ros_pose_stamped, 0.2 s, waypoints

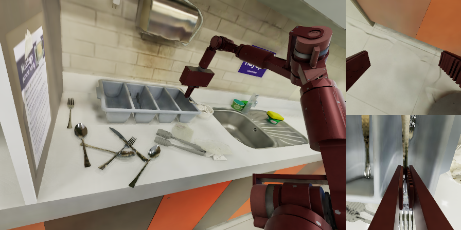R 616 -761 143, 15 -5 -99, -31 -95 0, 4. L 483 390 -438, 53 -1 -85, -3 -100 0, 92. Base. Head -49 40. Camera 206 -34 491, 45 -73 -51, -70 -65 30
right_pose: {position: {x: 0.6158, y: -0.7611, z: 0.1430}, orientation: {x: 0.984, y: -0.158, z: 0.077, w: 0.014}}
right_gripper: {position: 0.0041}
left_pose: {position: {x: 0.4828, y: 0.3904, z: -0.4383}, orientation: {x: 0.962, y: -0.014, z: 0.273, w: 0.003}}
left_gripper: {position: 0.0920}
base: {forward: 0.0000, left: 0.0000, turn_left: 0.000}
head: {pan: -0.853, tilt: 0.698}

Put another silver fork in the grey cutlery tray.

right_pose: {position: {x: 0.6396, y: -0.7819, z: 0.1131}, orientation: {x: 0.974, y: -0.212, z: 0.073, w: 0.019}}
right_gripper: {position: 0.0000}
left_pose: {position: {x: 0.4827, y: 0.3905, z: -0.4383}, orientation: {x: 0.962, y: -0.014, z: 0.273, w: 0.003}}
head: {pan: -0.850, tilt: 0.697}
